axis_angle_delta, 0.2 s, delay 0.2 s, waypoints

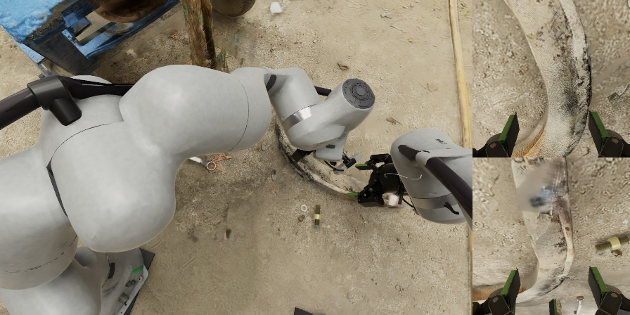R 446 -276 93, 1 41 -91, -100 9 3, 87. L 508 -127 74, 3 2 -100, -84 55 -1, 88. Camera 164 -6 838, 31 10 -95, 33 -95 0

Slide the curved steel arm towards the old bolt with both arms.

right position: 0.4 3.0 -0.3; rotation: 0.18 -0.33 -0.92 4.3; gripper: 8.7
left position: 0.3 2.5 0.7; rotation: 0.05 0.06 -1.00 8.9; gripper: 8.8
